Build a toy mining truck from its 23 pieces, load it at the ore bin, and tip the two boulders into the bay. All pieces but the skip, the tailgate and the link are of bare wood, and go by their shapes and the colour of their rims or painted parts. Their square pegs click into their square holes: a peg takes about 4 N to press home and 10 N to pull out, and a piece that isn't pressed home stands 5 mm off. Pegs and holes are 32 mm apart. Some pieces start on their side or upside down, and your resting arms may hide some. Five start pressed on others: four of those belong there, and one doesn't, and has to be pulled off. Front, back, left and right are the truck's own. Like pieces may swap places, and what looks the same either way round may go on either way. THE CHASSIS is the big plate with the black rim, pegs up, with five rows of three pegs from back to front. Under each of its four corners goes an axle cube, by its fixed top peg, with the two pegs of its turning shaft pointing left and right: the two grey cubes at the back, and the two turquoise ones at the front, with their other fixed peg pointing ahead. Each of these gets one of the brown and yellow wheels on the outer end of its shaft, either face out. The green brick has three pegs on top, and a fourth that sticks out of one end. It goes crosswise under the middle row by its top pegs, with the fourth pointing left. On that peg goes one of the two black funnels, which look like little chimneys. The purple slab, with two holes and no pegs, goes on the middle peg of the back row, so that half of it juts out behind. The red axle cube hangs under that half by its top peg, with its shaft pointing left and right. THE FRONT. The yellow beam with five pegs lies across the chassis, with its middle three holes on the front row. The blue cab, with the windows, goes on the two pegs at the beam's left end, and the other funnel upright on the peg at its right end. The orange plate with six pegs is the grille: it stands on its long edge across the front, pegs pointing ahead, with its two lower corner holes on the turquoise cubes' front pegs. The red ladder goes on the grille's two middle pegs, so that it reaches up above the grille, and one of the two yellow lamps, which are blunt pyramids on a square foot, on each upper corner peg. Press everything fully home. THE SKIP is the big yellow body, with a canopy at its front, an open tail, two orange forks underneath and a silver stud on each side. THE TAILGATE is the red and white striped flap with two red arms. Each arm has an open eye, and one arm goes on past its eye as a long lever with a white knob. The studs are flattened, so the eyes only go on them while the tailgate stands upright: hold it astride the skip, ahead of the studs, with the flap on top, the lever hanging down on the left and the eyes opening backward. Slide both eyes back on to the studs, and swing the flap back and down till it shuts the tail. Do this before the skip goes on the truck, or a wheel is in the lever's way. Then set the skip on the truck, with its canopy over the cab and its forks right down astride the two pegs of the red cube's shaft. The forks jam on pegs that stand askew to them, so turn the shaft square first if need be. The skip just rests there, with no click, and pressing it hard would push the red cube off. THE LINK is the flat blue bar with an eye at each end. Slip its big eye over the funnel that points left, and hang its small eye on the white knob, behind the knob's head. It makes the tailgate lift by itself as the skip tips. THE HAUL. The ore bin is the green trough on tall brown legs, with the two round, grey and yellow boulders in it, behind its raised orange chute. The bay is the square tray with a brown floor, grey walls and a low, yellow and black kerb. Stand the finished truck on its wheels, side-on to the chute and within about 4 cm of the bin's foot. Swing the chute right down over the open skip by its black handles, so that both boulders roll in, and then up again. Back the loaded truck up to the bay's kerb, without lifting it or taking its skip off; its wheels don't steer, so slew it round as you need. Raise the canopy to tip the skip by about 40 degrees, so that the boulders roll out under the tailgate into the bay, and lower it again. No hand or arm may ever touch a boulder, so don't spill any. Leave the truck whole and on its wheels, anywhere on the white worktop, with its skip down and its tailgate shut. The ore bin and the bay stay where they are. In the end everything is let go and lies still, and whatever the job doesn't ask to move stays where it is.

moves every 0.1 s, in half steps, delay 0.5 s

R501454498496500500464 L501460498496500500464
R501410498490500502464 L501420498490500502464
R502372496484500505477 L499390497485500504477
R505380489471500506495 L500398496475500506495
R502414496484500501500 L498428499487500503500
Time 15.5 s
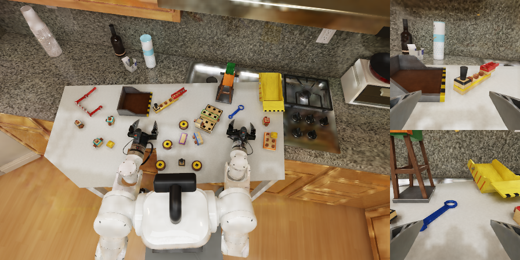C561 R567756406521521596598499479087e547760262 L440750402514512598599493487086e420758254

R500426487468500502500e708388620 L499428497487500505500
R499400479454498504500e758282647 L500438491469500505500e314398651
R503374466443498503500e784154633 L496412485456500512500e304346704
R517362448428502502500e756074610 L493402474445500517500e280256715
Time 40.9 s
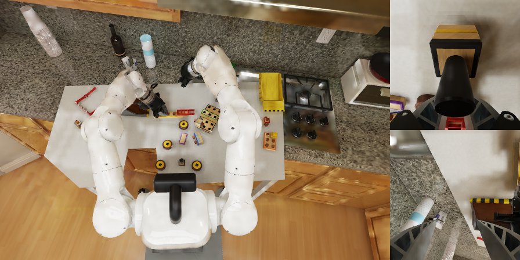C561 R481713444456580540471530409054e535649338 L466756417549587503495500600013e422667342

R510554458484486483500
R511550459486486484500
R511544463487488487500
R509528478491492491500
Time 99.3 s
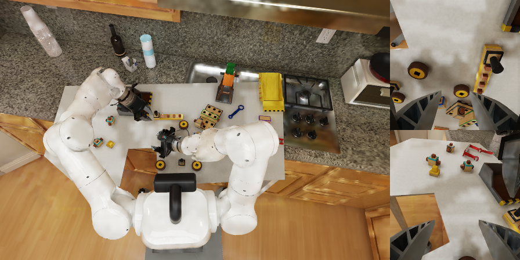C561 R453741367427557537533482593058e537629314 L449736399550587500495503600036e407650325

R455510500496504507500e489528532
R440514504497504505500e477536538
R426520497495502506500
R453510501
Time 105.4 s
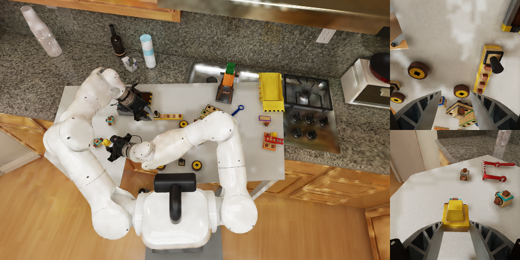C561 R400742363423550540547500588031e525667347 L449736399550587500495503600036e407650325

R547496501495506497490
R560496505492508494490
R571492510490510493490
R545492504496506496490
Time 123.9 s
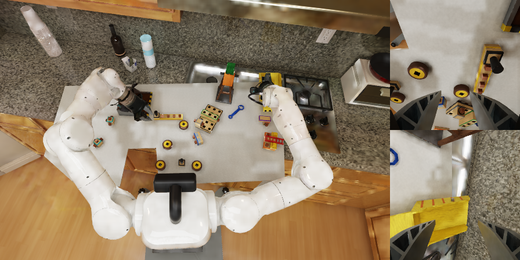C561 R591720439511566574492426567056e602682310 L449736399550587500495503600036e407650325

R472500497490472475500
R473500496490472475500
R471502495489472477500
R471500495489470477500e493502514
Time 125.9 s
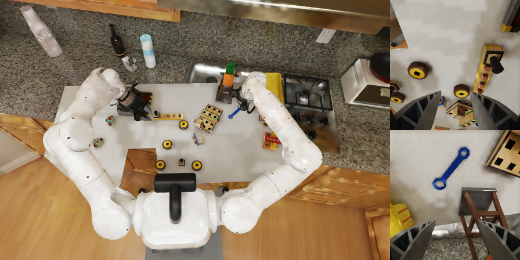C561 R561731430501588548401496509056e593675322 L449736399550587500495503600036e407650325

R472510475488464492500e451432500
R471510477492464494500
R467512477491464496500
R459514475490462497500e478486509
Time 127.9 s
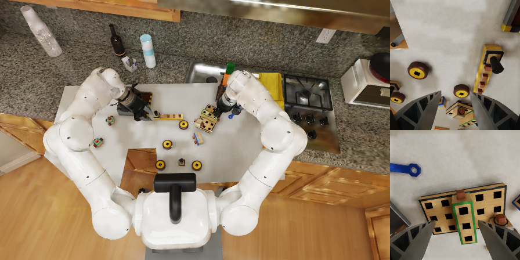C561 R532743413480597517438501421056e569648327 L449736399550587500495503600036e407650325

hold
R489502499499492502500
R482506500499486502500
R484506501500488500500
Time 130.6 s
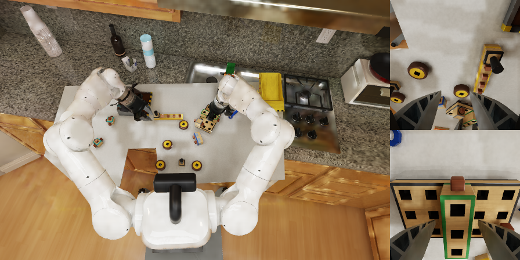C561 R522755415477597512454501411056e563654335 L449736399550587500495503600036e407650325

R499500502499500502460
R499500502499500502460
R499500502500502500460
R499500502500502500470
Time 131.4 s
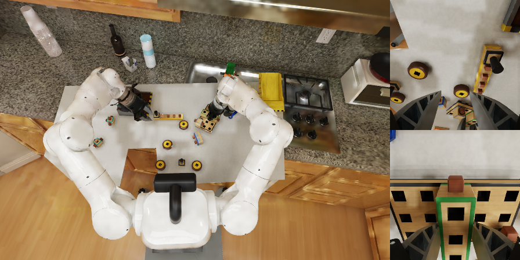C561 R522757415477596512454500411031e563655336 L449736399550587500495503600036e407650325

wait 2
R496470498501502503490 L471498495498490495540
R495440497501504507490 L443494490496482489540
R495436502501504507490 L443496490495482491536
R484458497499512515490 L463492489495478488517
R470472488498520526490 L470486488493470483507
R464474482498522532490 L470488485492466480500
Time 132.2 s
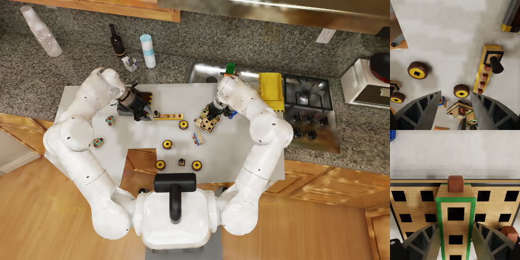C561 R522756415477597512454500411031e563655336 L449736398551586500494503600043e406650324

R461474481496520531490 L479488483493468479500
R461472481496520531490 L486486482491470478500
R459470480495520533490 L490486484489470477500
R460470478493520532490 L494484486489472477500
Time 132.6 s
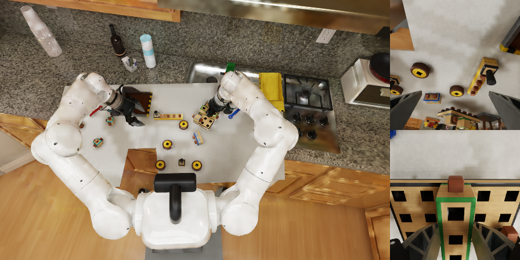C561 R519747414469594514448495415031e566652333 L439735397557582506479508598086e398651319

R459470480491518531490 L495486484487472476500
R457470479490516533490 L498486486488472474500
R459472480490516533490 L498486486488474474500
R460472478489516532490 L501486485486476473500
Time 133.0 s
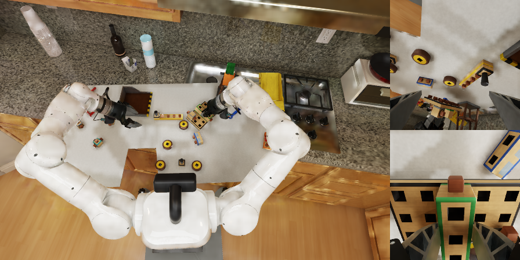C561 R511742411451585517438479424031e576654327 L435732394567573516459518589086e389653309

R458472477487514531490 L503484486485476472500
R457472479486512533490e530532488 L503486486485476472500
R459474480486512533490e530536488 L503486486485478472500e471532455
R460474478486512533490 L503486484486480471500e474534458
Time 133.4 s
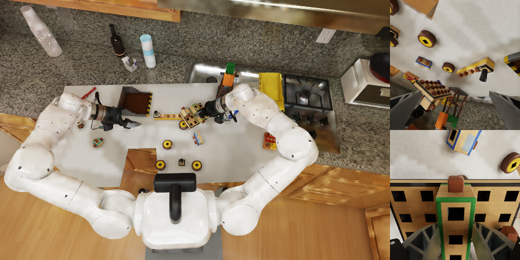C561 R504737407436575519435462434031e583657323 L434729392574563524447532579086e383655302

R458472477485510535490 L505484485486480471500
R460472478483510534490 L505486485484482470500
R460472478483508534490 L507486486484482470500
R460470478483506534490 L507488486484484470500
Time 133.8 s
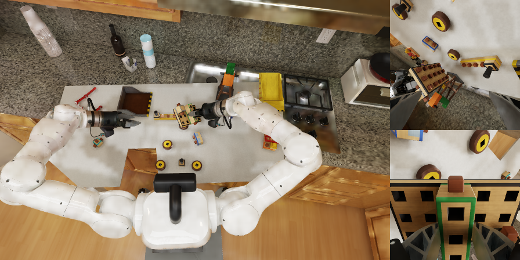C561 R495731403422558521441440446031e589663320 L434726389581549533443553562086e377660293

R461472479481506533490 L510486485483486467500
R461472479481506533490 L512488486483486467500
R461472479481504533490 L515488487483486467500
R461472479481502535490 L520488487483488467500
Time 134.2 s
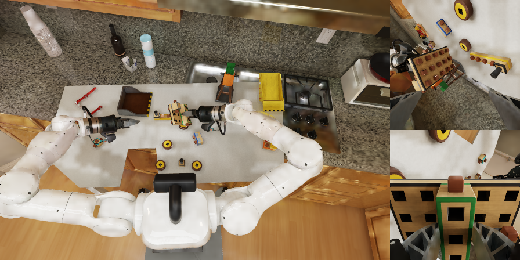C561 R488727399412543522452423457031e592668319 L434723387584536539447569550086e373666286

R463472480481500535490 L522488486483490467500
R466476479481498533490e496534518 L530488488483492467500
R470476483481498533490e495536520 L538488490484494465500e498502508
R484486492488500521490 L539492493488496474500e499504511
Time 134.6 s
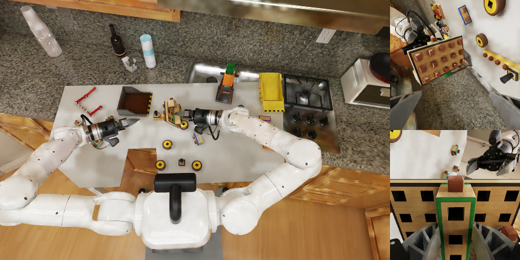C561 R479720395405522522472408472031e593672320 L436719384586519547463587533086e372668281

R495494497497500505490 L537500494492498485500
R499494502 L530498497495500491500
R500494500 L525500499496500494500
R500494500 L518498500496498494500
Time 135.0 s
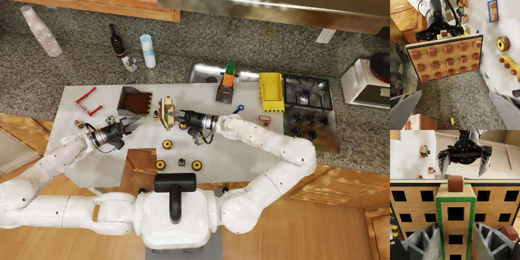C561 R472715391402501521496401485031e592677323 L441716382585504552483597520086e372669280

R500494500 L517498497496500494500
R500496500 L517500497498500495500
L516498499498500495500
L516498499496500494500
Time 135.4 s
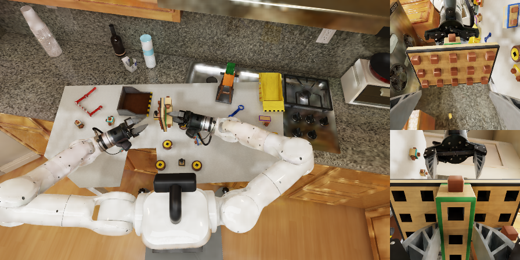C561 R471715390402497521501401489031e592679325 L447715382585498553493599514086e371670282

L509500500
L504500500
Le502492505
Le502492505
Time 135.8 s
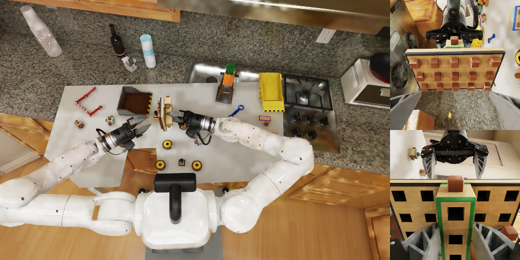C561 R470714390402497521501401488031e592679325 L450715382584496554497599513086e371672282

hold
hold
hold
L519500512
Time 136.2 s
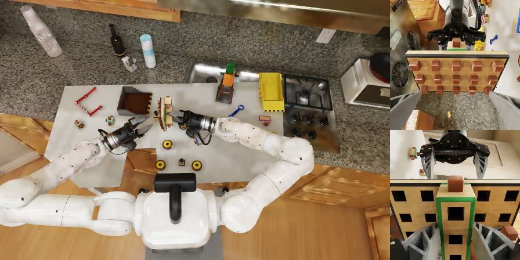C561 R470714390402497521501401488031e592679325 L452715382584494554499599512086e370673282

L532500520500498500500
L533496519
L529496514
L522496513
L519496512e496518507
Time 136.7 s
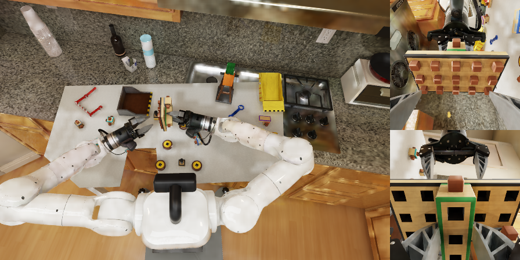C561 R471714390402496521501401488031e592679325 L453715382584495554499599511086e370673283

L515496510e500510509
L513500509
L512500508
L508500506
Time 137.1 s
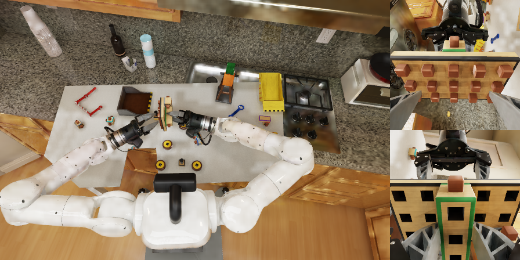C561 R471714390402496521501401488031e592679325 L458715386584495555499599511086e369681283

L506500505
L508500506
L504500504
hold
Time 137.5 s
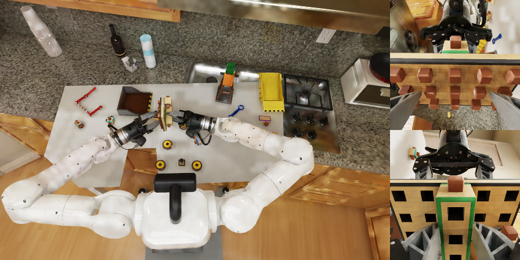C561 R470714390402496521501401488031e592679325 L462714388584495554499599511086e368684284

L500500500500498500460
L500500500500498500460
L500502500500500500460
L500502500500500500460
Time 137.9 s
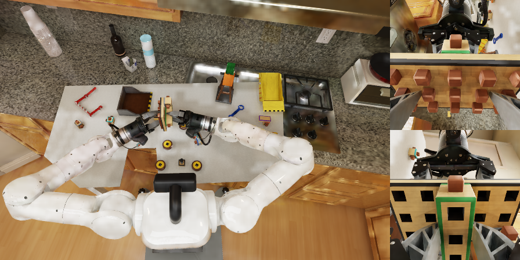C561 R470714390402496521501401488031e592679325 L463714389584494555499599511086e369683287

L500500500500500500460
hold
hold
hold
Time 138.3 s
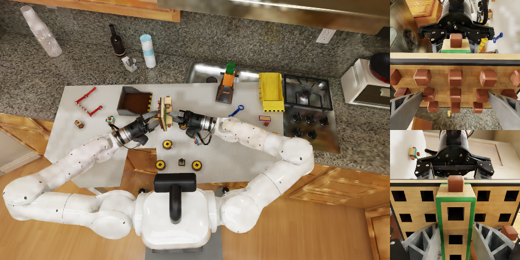C561 R471714390402497521501401488031e592679325 L463714389583494555499599512078e369683287

hold
R500500500500500500521
R500500500500500500521
R500500500500500500518
R500504500 L500496500
R500504500 L500496500
R500504500
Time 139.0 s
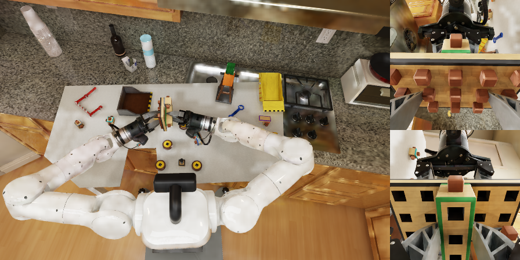C561 R471714390402497521501401488032e592679325 L463714389583494555499599512078e369683287

hold
R524504496
R542504492
R546504493
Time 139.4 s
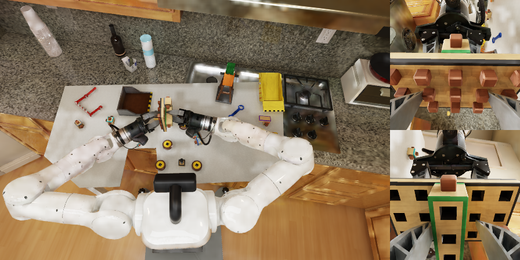C561 R470713390402496520502401488050e592679325 L463715389583495555499599511078e369683287

R523500494
R519500494
R521500493
R522502495
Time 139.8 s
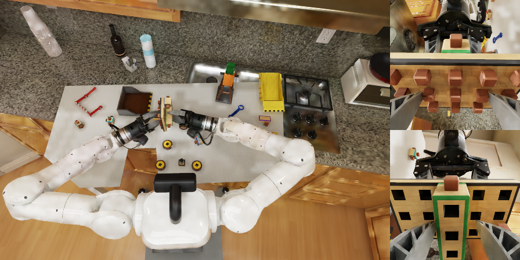C561 R473714390402496521501401488050e593679323 L463715389583495555499599511078e369683287

R518502495
R515502496
R515500496
R515500496
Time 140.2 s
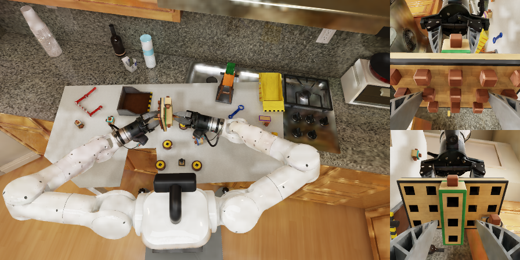C561 R479714388402496521501401488050e597680319 L463715389583495555499599511078e369683287

R515500496
R510502498
hold
hold
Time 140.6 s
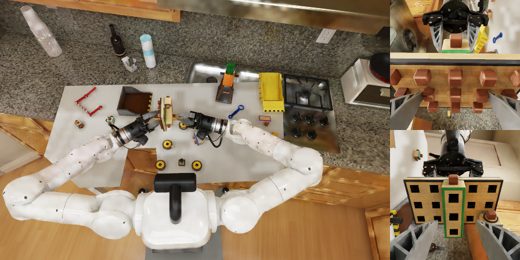C561 R483714388402496521501401488050e598681316 L463715389583495555499599511078e369683287

hold
hold
L485506508501494516490
L469512518501490530490
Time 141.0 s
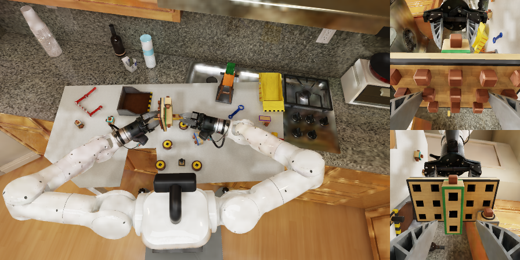C561 R485714387402496521501401488050e600681314 L463715389583495555499599511078e369683286

L462504523504490533490
L456508525503490535490
L451514527500488536490
L449516526500490536490
L448514528500492536490
L447514530499492538490
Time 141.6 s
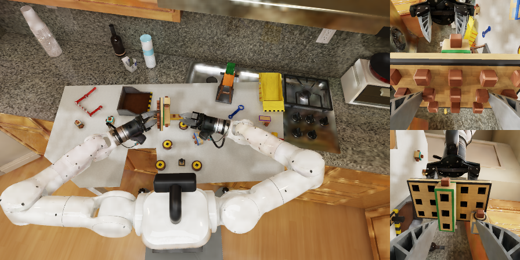C561 R485714387402496521501401488050e600681314 L459717391581505559485598511078e369682283

L447512530501494538490
L447510530499494538490
L445514531498494537490e531446518
L447514530498496537490e534448521
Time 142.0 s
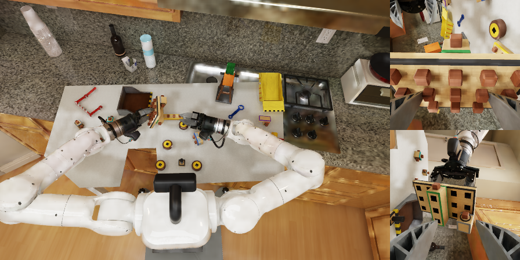C561 R485714387402496521501401488050e600681314 L450720396573525564460591510077e372668282

L445516531497498538490
L445516531497498538490
L445514531495498538490
L447514530493500537490
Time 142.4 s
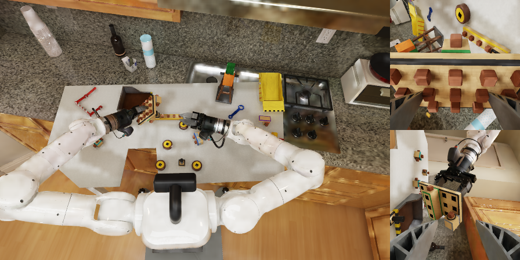C561 R485714387402496521501401488050e600681314 L439723402561543566437577507077e377658283

L447512532493500537490
L445514531493500537490
L445514531493502537490
L447512530492502534490
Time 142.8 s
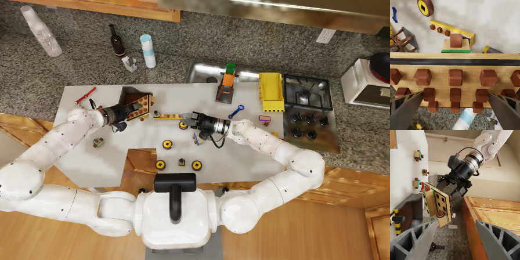C561 R485714387402496521501401488050e600681314 L429726407547560565419558504077e383649288

L465506521494500522490
L471504517495502520490
L468506515494502522490
L469506518495502520490
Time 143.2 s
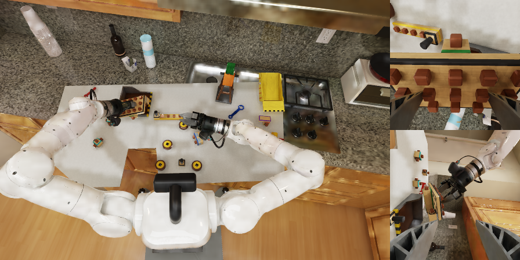C561 R485714387402496521501401488050e600681314 L419730413530573561407536503077e391643295

L475504514497500514490
L481502511496500513490
L482502509496502513490
L483500512496502513490
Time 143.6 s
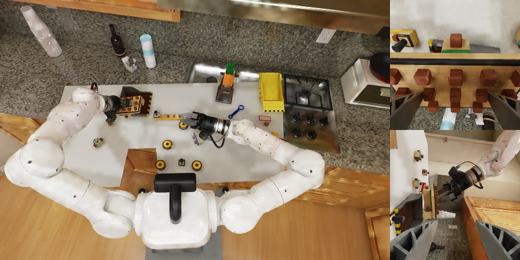C561 R485714387402496521501401488050e600681314 L412732416518581556402520503077e396641302

L481502511496500513490
L483500512498502513490
L482502509496502512490
L488500505498500508490
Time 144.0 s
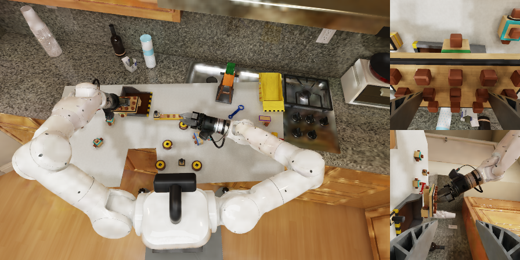C561 R485714387402496521501401488050e600681314 L408733418510584553401510504077e400640306

L496496504
L496498503
L496496503
L496496503
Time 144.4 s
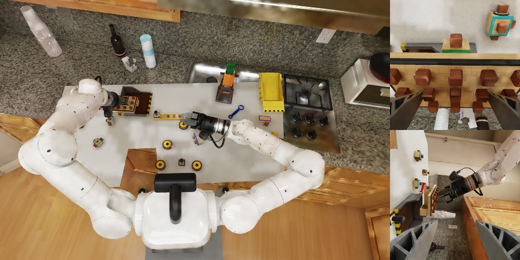C561 R485714387402496521501401488050e600681314 L405734420504586550400502505077e403640309

L496496503
L496496503
hold
hold
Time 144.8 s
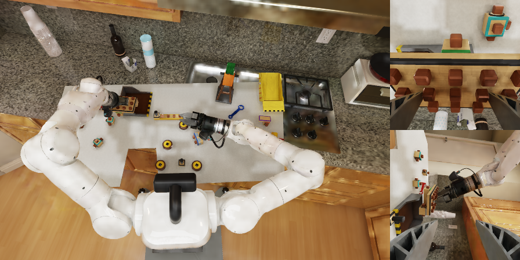C561 R485714387402496521501401488050e600681314 L405734420502587550400500506077e404640309

L497506474
L495514446
L497524429
L497526429497500496490
L498524432
L499520439
L502516456
L502510479
L502504492
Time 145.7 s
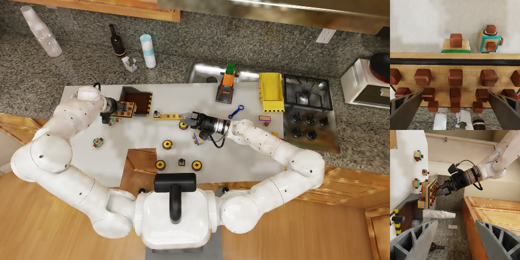C561 R485714387402496521501401488050e600681314 L403736411502586550400499505077e401638302

L501516498
L501528498
L502534496
L503524495
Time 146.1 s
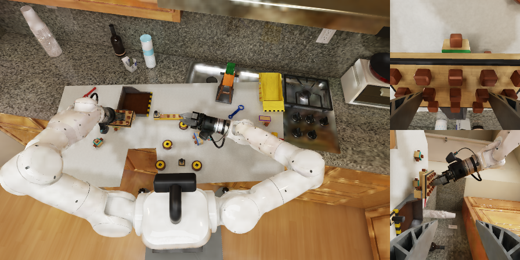C561 R485714387402496521501401488050e600681314 L403739401503587550400500505077e399637295

L502518496
L501518498
L502522496
L502522496
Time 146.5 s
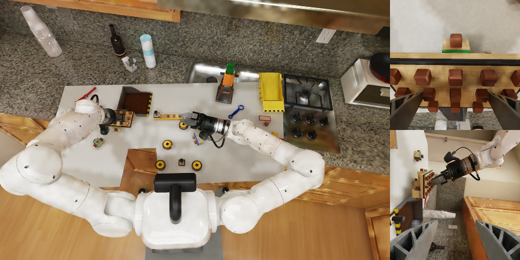C561 R485714387402496521501401488050e600681314 L403741401503586551400500505077e398637295

L502522496
L502520496
L502514496
L502508496
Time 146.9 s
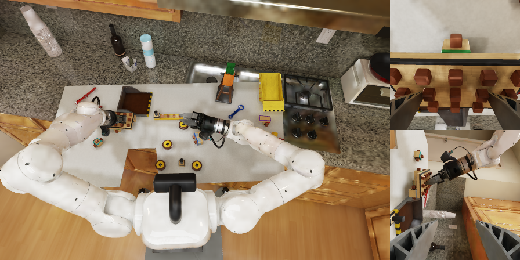C561 R485714387402496521501401488050e600681314 L403744401503586550400500505077e397638297

L504504497
L504504497
L501504498
hold
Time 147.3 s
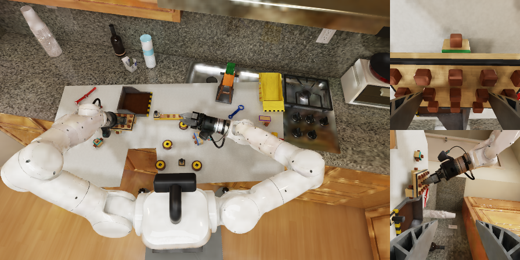C561 R485714387402496521501401488050e600681314 L403747401503586550400500505077e397639298

hold
L503502499
L504502497
L501502498
L500502500
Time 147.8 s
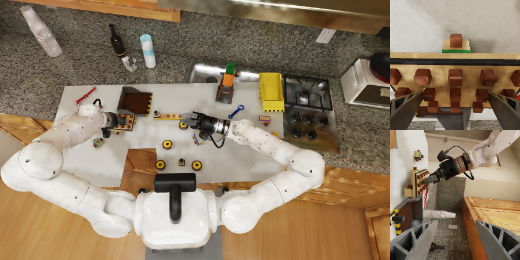C561 R485714387402496521501401488051e600681314 L403748400503587550400500505077e397639298

hold
L500502500
hold
L499502497
L500504500
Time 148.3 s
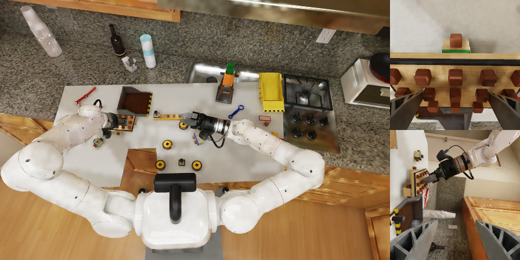C561 R485714387402496521501401488051e600681314 L403749400503587550400500505077e396639298

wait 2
L497500501
hold
L498500499
L499500497
L501502498
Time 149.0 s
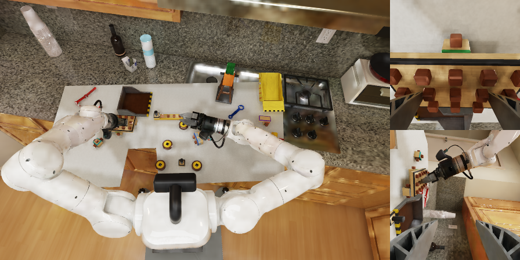C561 R485714387402496521501401488051e600681314 L403749400503587550400500505077e396640299

L500508500
L500514504
L501518498
L501516494497500496490
L502518487496500496490
L503520486494500495490
L503522484493500496490
L503522484495500497490
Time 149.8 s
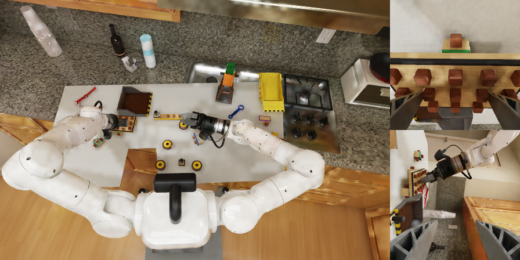C561 R485714387402496521501401488051e600681314 L403751400503587550400500505077e396640299

L503520484
L503520484
L503510490497500501490
L500504496499500502490
